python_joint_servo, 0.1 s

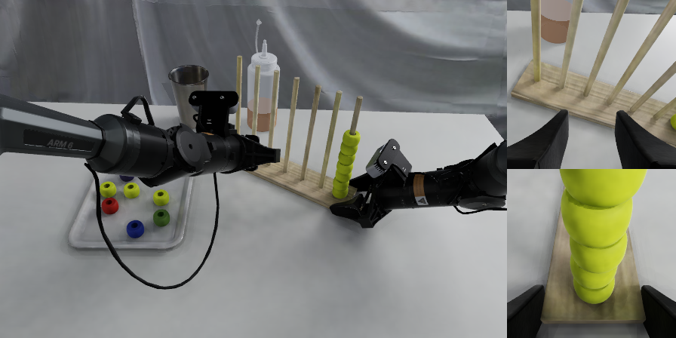R joints -15 131 -63 -89 -48 36, 432 -176 12, 39 72 -58, 87 -49 -2, 71. L joints -39 111 -64 -47 -11 24, 433 11 111, 75 -37 -55, -30 -93 21, 36. Camera -62 -20 513, 74 3 -67, 5 -100 2
right.servo_j([-0.267, 2.289, -1.092, -1.556, -0.841, 0.626])
right.gripper.move(0.071)
left.servo_j([-0.677, 1.941, -1.114, -0.824, -0.183, 0.415])
left.gripper.move(0.036)

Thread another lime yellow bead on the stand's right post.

right.gripper.move(0.063)
left.servo_j([-0.639, 1.924, -0.922, -1.125, -0.403, 0.611])
left.gripper.move(0.038)
